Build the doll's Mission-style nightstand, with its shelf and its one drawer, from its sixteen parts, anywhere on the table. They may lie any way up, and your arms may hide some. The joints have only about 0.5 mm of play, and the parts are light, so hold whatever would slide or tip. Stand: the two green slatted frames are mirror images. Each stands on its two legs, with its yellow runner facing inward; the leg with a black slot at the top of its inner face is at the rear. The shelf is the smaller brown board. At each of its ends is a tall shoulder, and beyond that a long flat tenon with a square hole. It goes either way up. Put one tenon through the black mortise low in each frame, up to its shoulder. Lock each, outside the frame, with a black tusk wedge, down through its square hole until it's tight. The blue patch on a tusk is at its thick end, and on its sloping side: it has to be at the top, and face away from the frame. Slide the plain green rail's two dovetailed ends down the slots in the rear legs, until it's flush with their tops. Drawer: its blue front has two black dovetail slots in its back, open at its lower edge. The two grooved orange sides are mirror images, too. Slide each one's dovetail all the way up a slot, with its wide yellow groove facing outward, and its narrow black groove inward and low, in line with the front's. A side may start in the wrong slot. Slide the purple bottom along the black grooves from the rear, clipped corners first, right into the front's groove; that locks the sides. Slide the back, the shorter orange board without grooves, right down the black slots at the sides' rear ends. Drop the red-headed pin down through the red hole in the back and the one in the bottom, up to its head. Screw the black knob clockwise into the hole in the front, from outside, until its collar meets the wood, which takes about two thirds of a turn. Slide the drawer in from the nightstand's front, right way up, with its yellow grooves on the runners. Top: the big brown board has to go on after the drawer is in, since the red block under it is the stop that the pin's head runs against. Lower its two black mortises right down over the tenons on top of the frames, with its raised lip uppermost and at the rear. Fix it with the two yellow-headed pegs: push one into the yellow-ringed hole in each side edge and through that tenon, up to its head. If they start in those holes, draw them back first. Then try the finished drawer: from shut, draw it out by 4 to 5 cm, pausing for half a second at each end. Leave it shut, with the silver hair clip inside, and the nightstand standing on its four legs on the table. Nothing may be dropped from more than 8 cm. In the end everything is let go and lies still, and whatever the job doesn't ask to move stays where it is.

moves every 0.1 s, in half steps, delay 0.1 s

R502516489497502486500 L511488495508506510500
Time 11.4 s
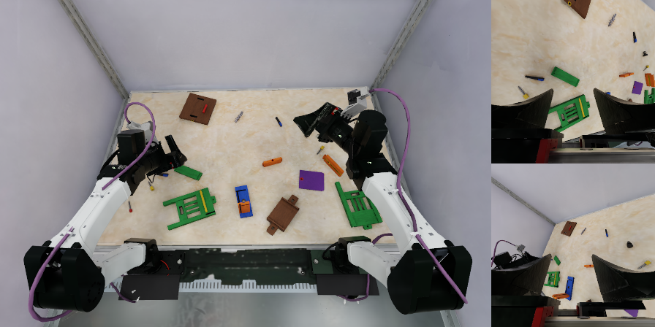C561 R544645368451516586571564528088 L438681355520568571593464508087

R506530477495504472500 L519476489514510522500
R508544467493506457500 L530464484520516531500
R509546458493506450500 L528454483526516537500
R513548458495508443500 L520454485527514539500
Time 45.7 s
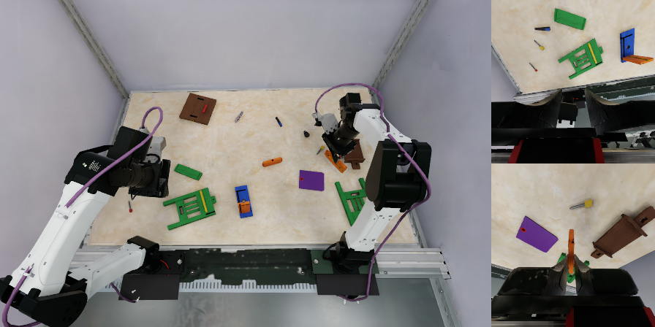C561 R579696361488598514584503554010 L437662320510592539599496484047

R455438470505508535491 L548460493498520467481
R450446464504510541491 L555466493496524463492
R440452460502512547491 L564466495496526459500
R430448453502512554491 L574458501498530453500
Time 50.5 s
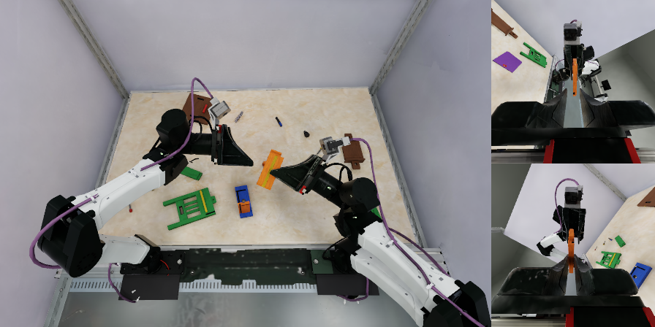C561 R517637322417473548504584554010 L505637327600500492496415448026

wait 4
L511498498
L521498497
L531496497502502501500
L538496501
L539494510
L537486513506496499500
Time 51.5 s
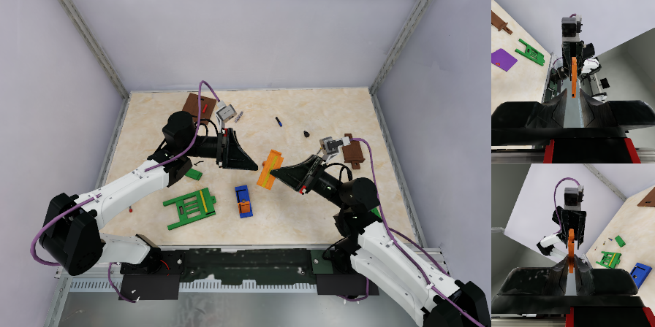C561 R517637322417473548504584554010 L509638324599501489495414449026

L532480514507496497500
L522478514508494496500
L520480516508496496500
L522482514508496496500
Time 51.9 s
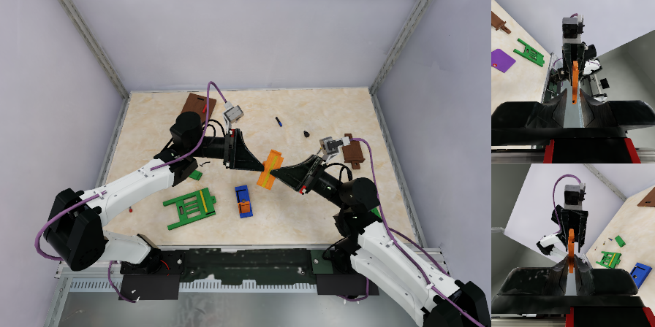C561 R517637322417473548504584554010 L512638324599502489496414450026

L525480512508498496500
L527478511508498496500
L520474513511496495500
L513474513511496495500
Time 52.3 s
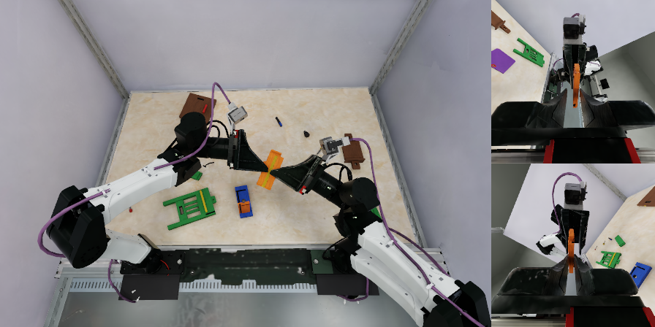C561 R517638322417474549504584553010 L515639324599502489496414450026

L509476516509496494500
L508478513508498496500
L508478513508498496500
L508478513508498496500
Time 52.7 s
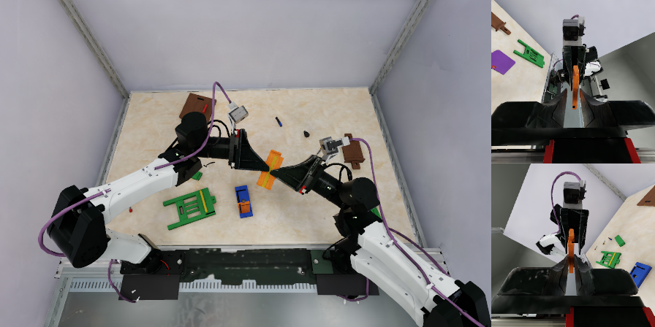C561 R517638322417474549505584553010 L515638324599502489496414450026

L507482512508498496500
L503492507507498497500
hold
hold
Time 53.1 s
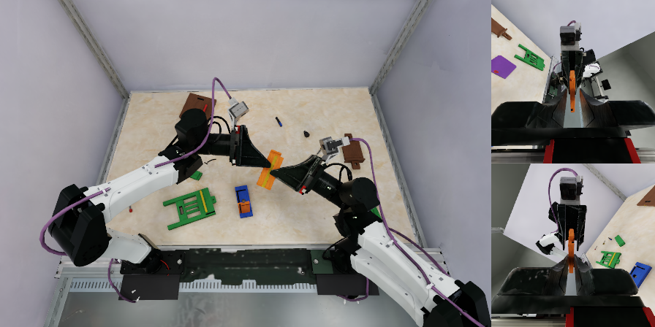C561 R517638322417474549505584553010 L516636326600501490496415447026

hold
hold
L500498500500500500474
L500498500500500500474
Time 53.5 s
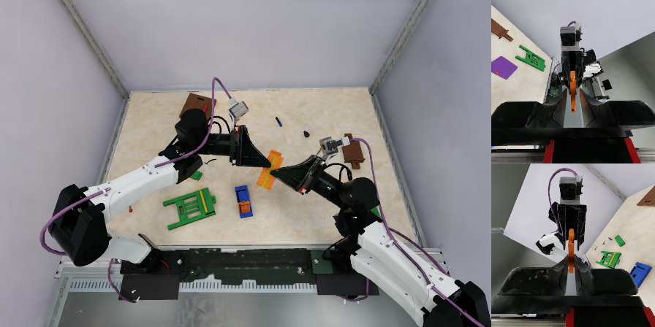C561 R517638322417474549505584553010 L516636326600501491496416447017

L500498500500500500483
L500498500500500500491
L500498500500500500491
L500498500500500500491
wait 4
R500500500500500500515
R500500500500500500515
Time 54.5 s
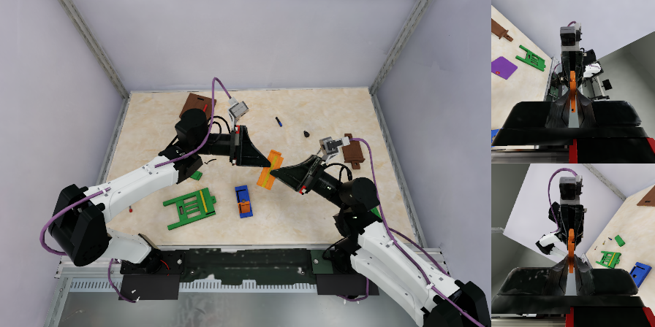C561 R517638322417474549505584553010 L516636326600501491496416446010

R500500500500500500514
hold
L500504500
L498504499
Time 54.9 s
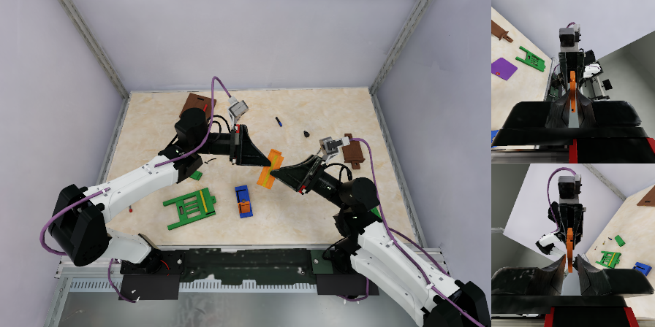C561 R517638322417474549505584553024 L516635326600500491495416446010

L498506499
R516504491 L501504498
R529508486 L500504500
R536514483 L500504500
R529508486 L499506497
R520512485494496498500 L499504497
R513516487491494499500 L500504500
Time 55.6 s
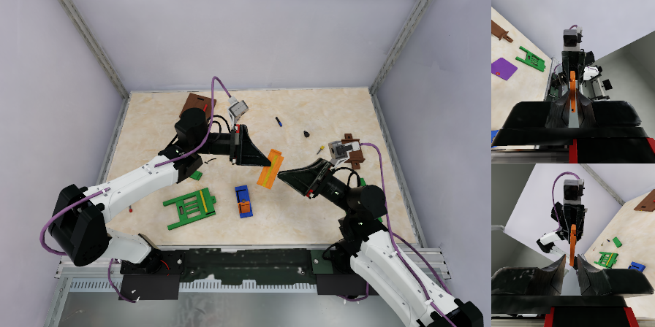C561 R522638319418471549505582557024 L516635326600500491495416446010

R515520488489496498500 L500506500
R517516490490496501500 L499504497
R515512488490496501500 L499504497
R516514491490496501500 L500504500
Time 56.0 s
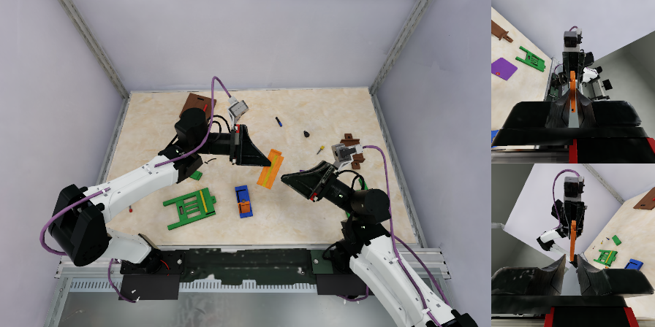C561 R524639318417472548506582557024 L516635326600500491495416446010

R514512490490496501500 L500506500
R510510492490496501500 L498504499
R505508496490496501500 L500504500
R501508498490496501500 L499504497
